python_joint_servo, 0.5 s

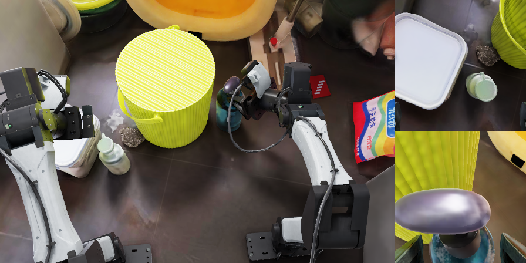R joints -3 80 56 -19 -42 -30, 378 -141 203, 59 63 -50, 72 -69 -3, 66. L joints 13 77 98 -84 7 12, 275 273 308, 47 -2 -88, -2 -100 1, 98. Camera -102 19 1032, 41 -4 -91, -10 -100 0
right.servo_j([-0.060, 1.404, 0.986, -0.325, -0.732, -0.518])
right.gripper.move(0.066)
left.servo_j([0.229, 1.343, 1.702, -1.461, 0.124, 0.211])
left.gripper.move(0.098)

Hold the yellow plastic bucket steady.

right.servo_j([-0.019, 1.432, 0.983, -0.268, -0.672, -0.477])
